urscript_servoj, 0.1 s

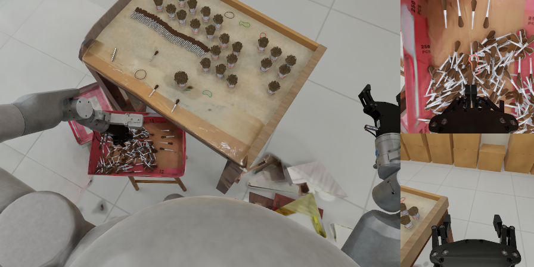R joints 11 11 0 -116 9 53 7, 568 -231 199, 95 15 -27, 16 -99 1, 69. L joints -78 82 130 -91 -36 2 -31, 279 397 -140, 15 -35 -93, -92 -39 0, 2. Camera 114 41 791, 29 13 -95, 42 -91 0
servoj([0.1988, 0.1960, 0.0031, -2.0248, 0.1618, 0.9194, 0.1283]) # right
rq_move(0) # right
servoj([-1.3568, 1.4292, 2.2746, -1.5818, -0.6291, 0.0336, -0.5434]) # left
rq_move(249) # left

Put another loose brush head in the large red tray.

servoj([-1.3545, 1.4294, 2.2775, -1.5828, -0.6290, 0.0348, -0.5410]) # left
rq_move(255) # left
